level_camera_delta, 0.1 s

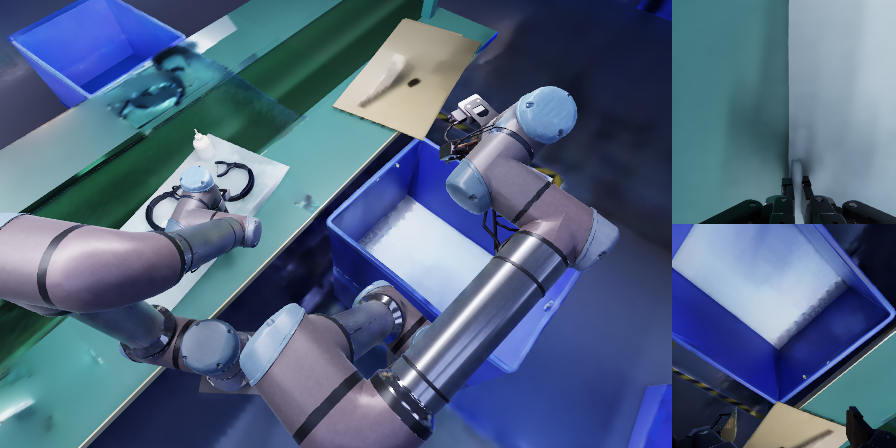R 288 630 524, 0 88 48, -100 -1 2, 88. L -353 1028 536, 0 100 0, -84 0 55, 9. Camera 1056, -1 87 49, 100 1 0

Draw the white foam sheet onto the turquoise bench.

L511498486500503500491
